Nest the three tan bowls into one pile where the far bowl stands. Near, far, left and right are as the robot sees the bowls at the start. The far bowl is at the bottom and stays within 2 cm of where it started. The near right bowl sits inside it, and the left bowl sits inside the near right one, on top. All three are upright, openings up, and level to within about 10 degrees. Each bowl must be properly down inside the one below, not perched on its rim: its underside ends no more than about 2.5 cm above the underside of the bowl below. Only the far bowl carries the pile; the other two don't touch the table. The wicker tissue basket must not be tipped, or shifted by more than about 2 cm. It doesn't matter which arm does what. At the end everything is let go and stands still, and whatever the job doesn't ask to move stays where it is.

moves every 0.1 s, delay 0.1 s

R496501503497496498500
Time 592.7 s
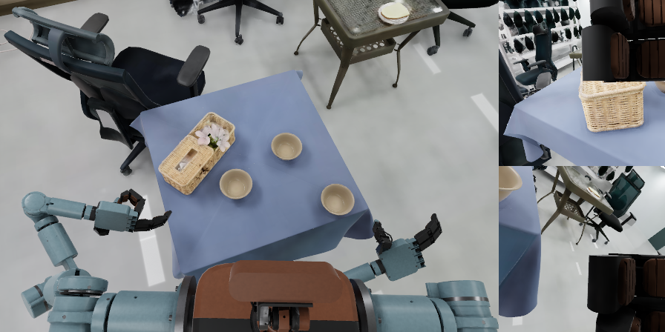C564 R620758324500561580400503498145e615755245 L411761343500539592600500500147e381745279

R490501505494491495500
R483502509489483491500
R476503513485477487500e528494484
R471503516482471484500e538490486
R468505518478467482500
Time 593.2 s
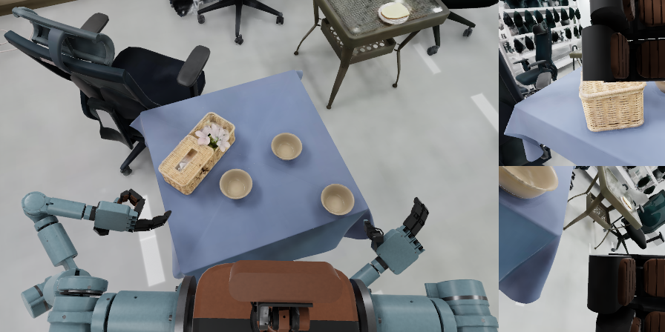C564 R611759329490577563407515467145e626753242 L411761343500539592600500500147e381745279

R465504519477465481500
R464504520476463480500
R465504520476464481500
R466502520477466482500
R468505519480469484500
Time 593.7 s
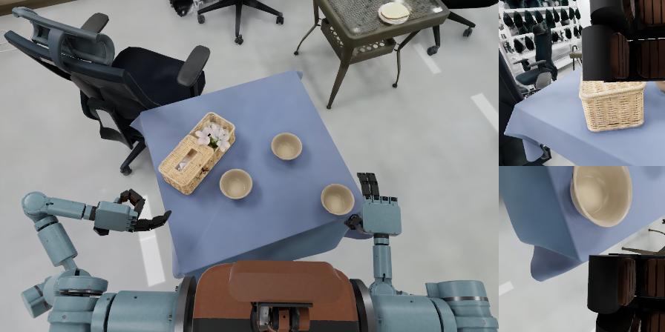C564 R592763341499599512457510410145e650745248 L411761343500539592600500500147e381745279

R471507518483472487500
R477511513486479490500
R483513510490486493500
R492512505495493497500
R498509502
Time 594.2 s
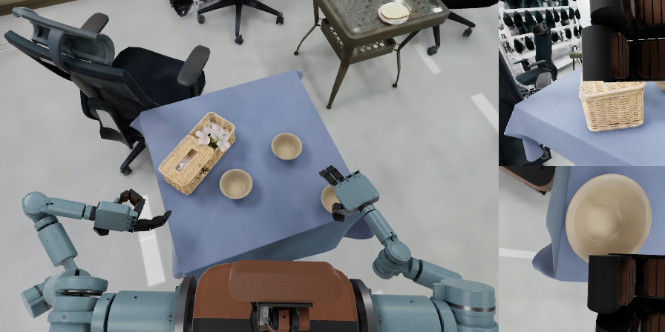C564 R580768348519597489497489401145e655739268 L411761343500539592600500500147e381745279

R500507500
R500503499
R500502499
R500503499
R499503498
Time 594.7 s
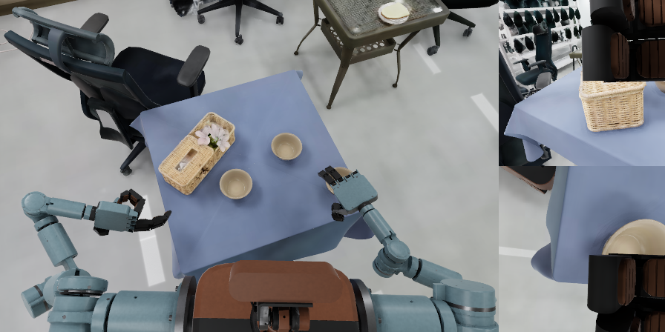C564 R580770349520597489498489401145e655739269 L411761343500539592600500500147e381745279

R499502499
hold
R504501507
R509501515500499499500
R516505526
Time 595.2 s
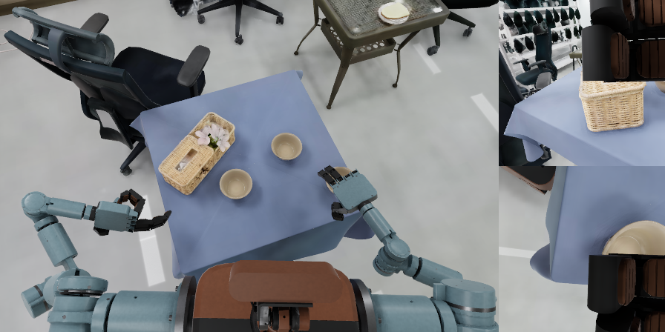C564 R580770351520597488499488401145e655739269 L411761343500539592600500500147e381745279

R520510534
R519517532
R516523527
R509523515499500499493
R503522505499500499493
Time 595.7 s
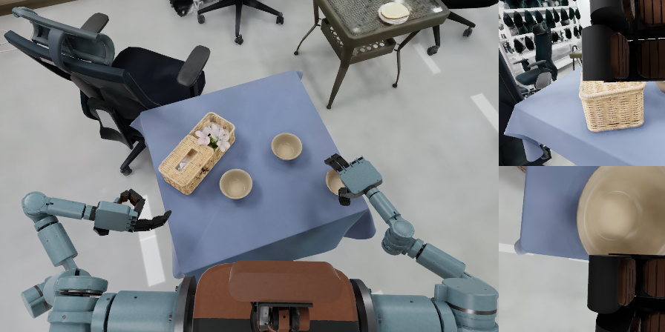C564 R589779366521597488499488401142e656737273 L411761343500539592600500500147e381745279

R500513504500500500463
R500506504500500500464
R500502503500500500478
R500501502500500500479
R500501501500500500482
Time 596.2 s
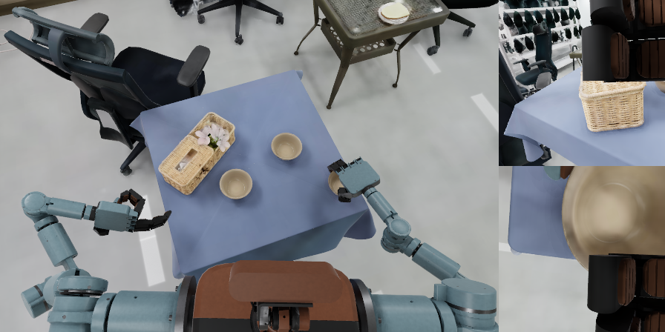C564 R590783368521597488499488401106e654739272 L411761343500539592600500500147e381745279

R500500500500500500482
R499500500500500500482
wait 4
R500490500
R500480500
R496468504
R491460506
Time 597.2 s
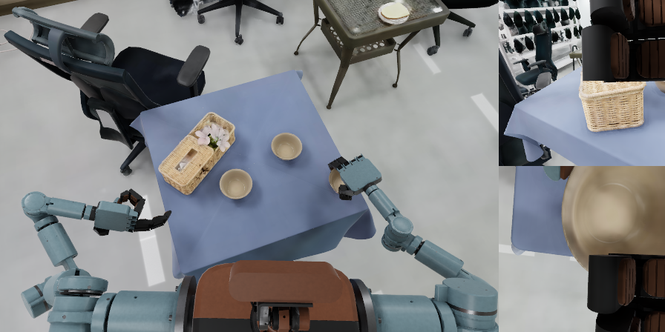C564 R589777368520597488499488401106e655737276 L411761343500539592600500500147e381745279

R477465516501501500490
R464473525502502500490
R452485532502502500490
R445495536502502500490
R441498538502502500490
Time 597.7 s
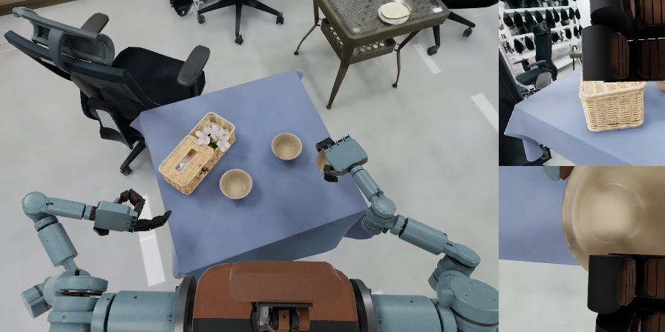C564 R572764381521597489495489401106e644731295 L411761343500539592600500500147e381745279

R439499539502502500490
R443500536502502500490
R448502532502502499490
R460504525
R470505518
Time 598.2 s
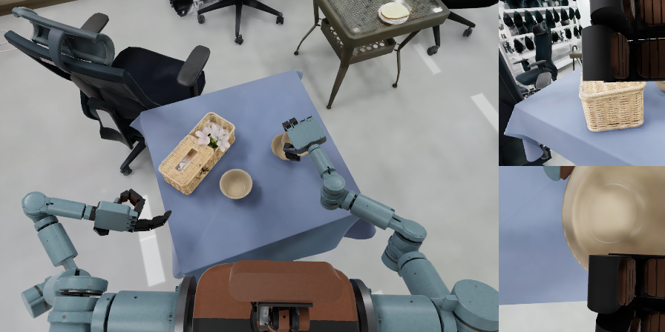C564 R544766400521597490491492401106e612728309 L411761343500539592600500500147e381745279

R484505510501501500490
R496504503
R500502500
hold
hold
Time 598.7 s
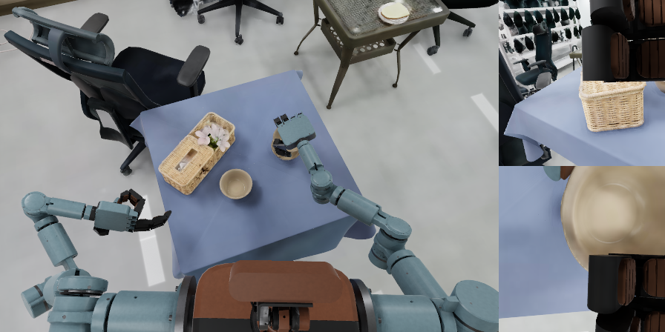C564 R538768404521597491489493401106e602725310 L411761343500539592600500500147e381745279

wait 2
R500505500
R499509501
R500516501
R501520501499499499490
R501521500
R501519500
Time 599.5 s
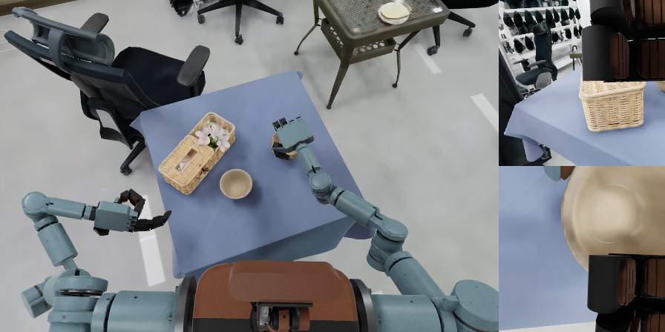C564 R538775405520597490490492401106e600726309 L411761343500539592600500500147e381745279

R501513500
R501508500
R500505500
R501503500
R500502498500500500526
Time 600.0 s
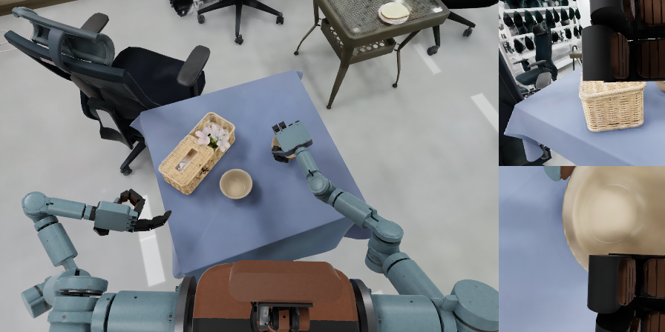C564 R538780405521597491490492401106e597727308 L411761343500539592600500500147e381745279

R499501496500500500526
R499500497500500500517
hold
hold
hold
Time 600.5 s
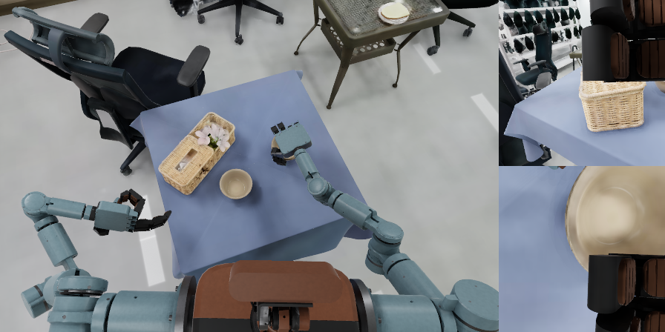C564 R537781403521597491491492401120e598727308 L411761343500539592600500500147e381745279

R501491500
R500483500
R496473496
R493466491
R482471478499497502500
R474478467499494502500
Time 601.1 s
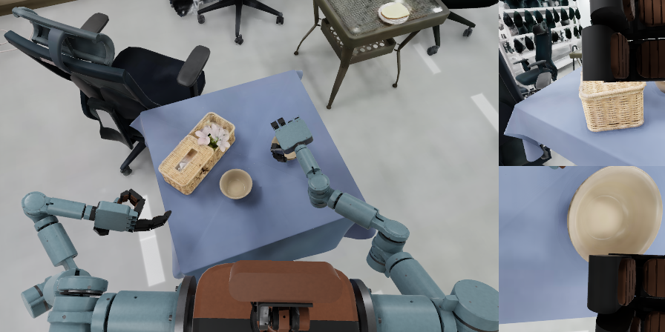C564 R535768400522597491491493401121e601727308 L411761343500539592600500500147e381745279

R466490459499493502500
R460499453498492501500
R454501452498492501509
R450500454498492501509
R451503460498492500513
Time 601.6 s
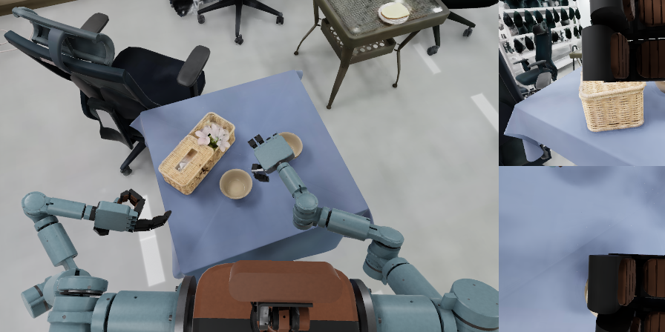C564 R515765378522597491505490401127e597731304 L411761343500539592600500500147e381745279

R453507465499493501510
R464511474499494500509
R473514481499496500506
R485512490
R495509496
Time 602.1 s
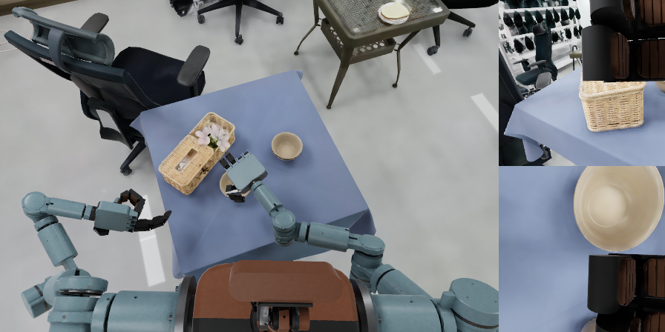C564 R495770363522597491515488402141e585731299 L411761343500539592600500500147e381745279

R500505500
R500501500
hold
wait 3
R500505501
R499509501500499500500
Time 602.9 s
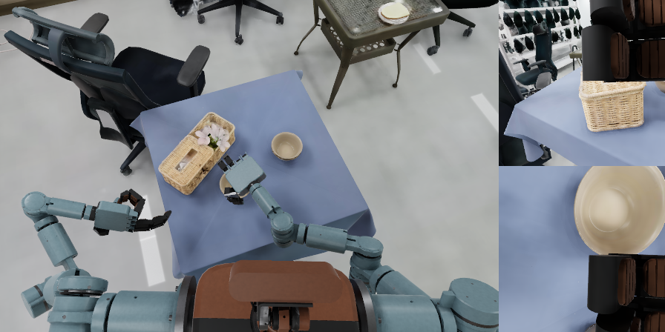C564 R495772363522597491515488402142e584731298 L411761343500539592600500500147e381745279

R499516502
R499521503
R500520502501500499494
R500519502501500499494
R500512504500499499462e496495503
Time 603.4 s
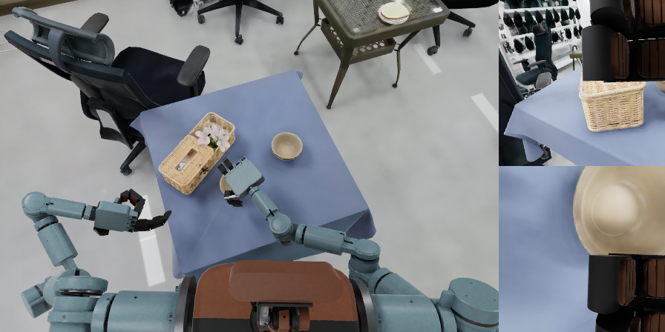C564 R494781364521597492516488402140e582732296 L411761343500539592600500500147e381745279

R500505505500499499465e498493505
R500501504501500499478
R501500502501500499478
R500500501500500500481
R500500501500500500481
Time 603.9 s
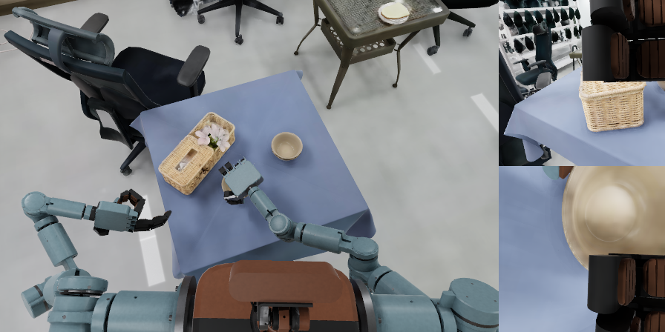C564 R493784365522597492516488402107e581730297 L411761343500539592600500500147e381745279

R500500500500500500481
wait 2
R500489500
R500478500
R503465503
R507456506500502501490
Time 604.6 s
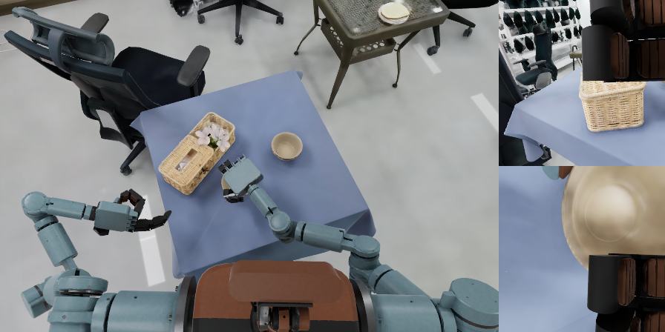C564 R494777365523597492517488402107e583729299 L411761343500539592600500500147e381745279

R518463517500504501490
R528472527500505501490
R539486536501507501490
R544497540502508500490
R549501544501509499490
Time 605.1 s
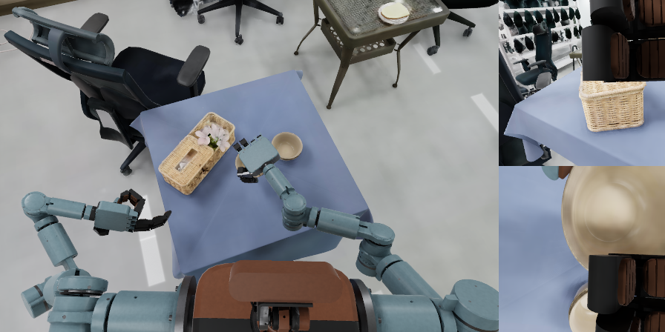C564 R508762378522597492508490401107e592726306 L411761343500539592600500500147e381745279

R550500545501509500490
R547501542502508500490
R543504538502507499490
R533506529501506499490
R525507522500504499490
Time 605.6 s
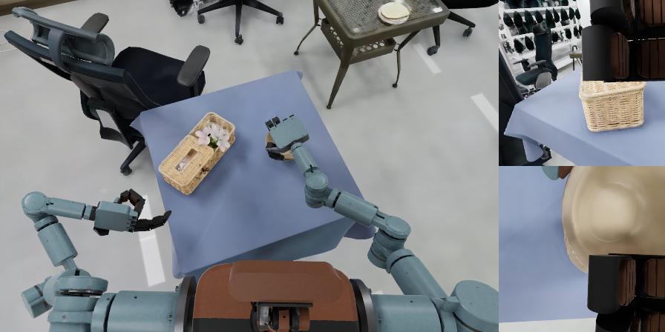C564 R533764400521597491493492401107e601725310 L411761343500539592600500500147e381745279

R513506511
R504504503e497506496
R501502501e497506495
hold
hold
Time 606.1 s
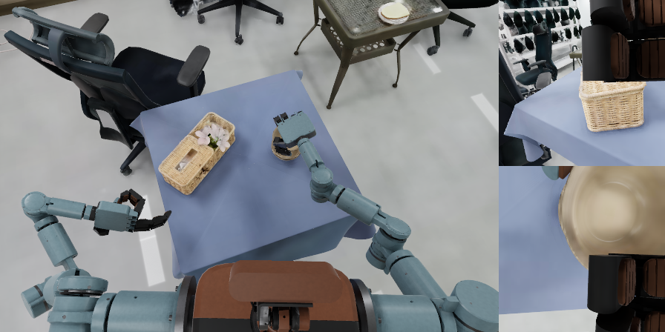C564 R538766405521597490490492401107e602725310 L411761343500539592600500500147e381745279

hold
R500505499501501500490
R499509499
R500516500
R500520500
R501521500
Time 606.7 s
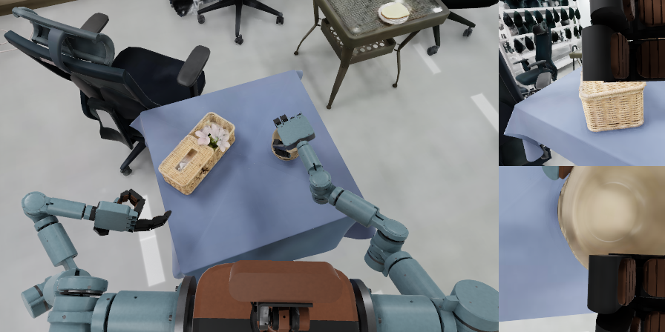C564 R538770405520597491489493401107e600727309 L411761343500539592600500500147e381745279

R501520500
R501514500
R501508500
R500504500
R501503501
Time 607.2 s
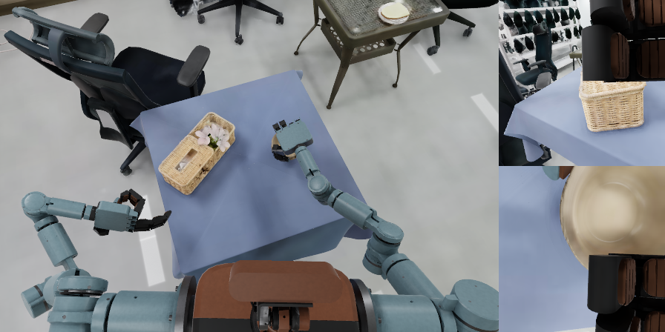C564 R538778405521597491489493401107e598727307 L411761343500539592600500500147e381745279

R500502498500500500525
R500500496500500500525
R499500497500500501515
hold
hold
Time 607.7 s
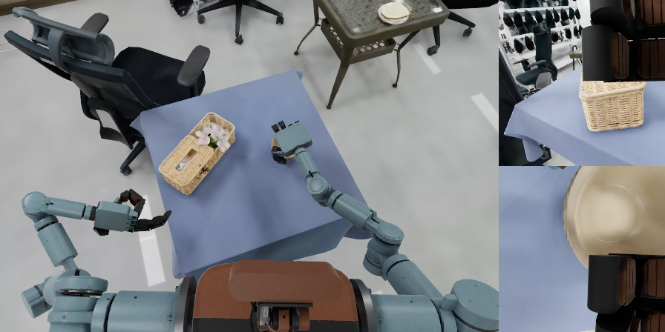C564 R537779404521597491490493401120e598728307 L411761343500539592600500500147e381745279

hold
R500493500
R500486500
R502475498
R504467496
R514468486
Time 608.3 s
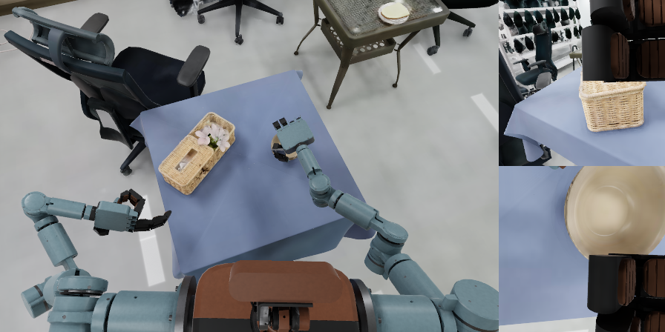C564 R538771403522597491490494401120e603729307 L411761343500539592600500500147e381745279

R526470477
R533482471
R536493469
R529499476
R521501483
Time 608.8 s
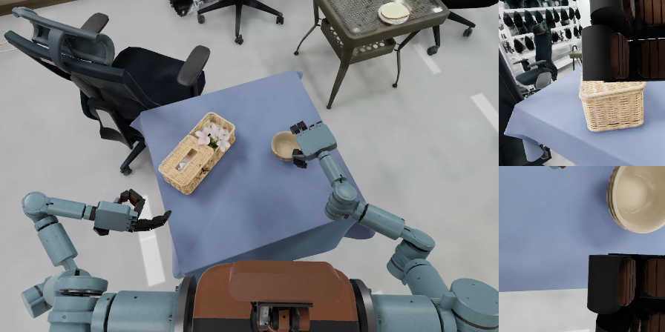C564 R553760390521597492489494401120e621733304 L411761343500539592600500500147e381745279

R511501492
R503501498
hold
hold
hold
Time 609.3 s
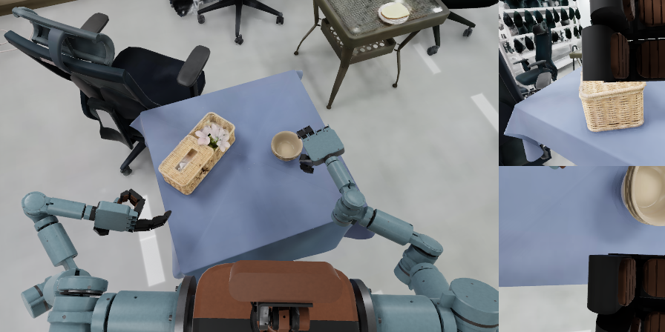C564 R557760386520597491489493401120e626735301 L411761343500539592600500500147e381745279

hold
hold
hold
hold
hold
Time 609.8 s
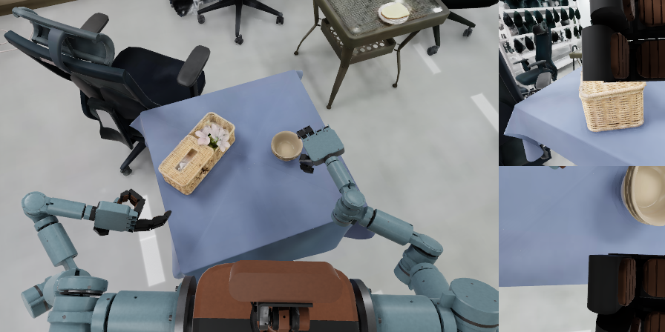C564 R557760386520597491489493401120e626735301 L411761343500539592600500500147e381745279

hold
hold
hold
hold
hold
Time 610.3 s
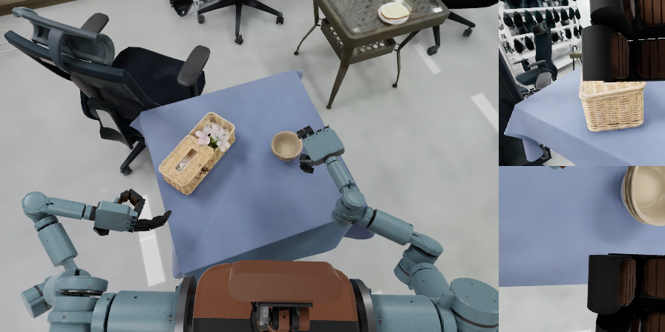C564 R557760386520597491489493401120e626735301 L411761343500539592600500500147e381745279

done
